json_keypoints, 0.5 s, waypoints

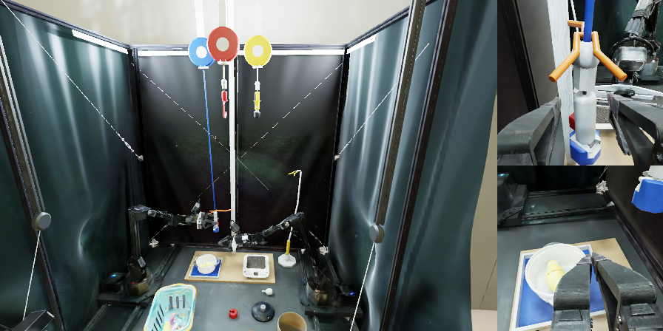R 246 83 164, 13 97 -21, 99 -13 1, 0. L 314 113 276, 9 -100 0, -100 -9 2, 50. Camera -999 -168 1026, 96 6 -28, 6 -100 1
{"right": {"points": [230.5, -33.8, 188.4, 235.7, 83.9, 163.4, 255.5, 81.4, 163.7]}, "left": {"points": [303.2, 232.7, 276.0, 279.0, 110.1, 276.7, 348.5, 116.2, 275.4]}}

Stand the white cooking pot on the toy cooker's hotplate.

{"right": {"points": [230.5, -33.7, 188.2, 235.9, 84.0, 163.2, 255.7, 81.5, 163.5]}, "left": {"points": [301.6, 246.6, 275.0, 277.8, 123.8, 275.8, 347.8, 130.4, 274.5]}}
